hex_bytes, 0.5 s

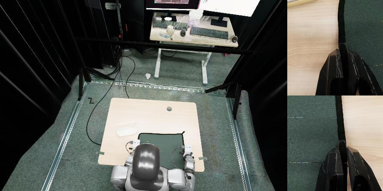R 322 1270 350, 5 76 65, 100 0 -8, 10. L -42 1266 379, 6 76 65, 100 -1 -9, 9. Camera 1295, 0 83 56, 100 -1 0

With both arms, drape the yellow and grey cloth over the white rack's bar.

B7F76B563753ADA78DFFFB80768567543AC3639FFF
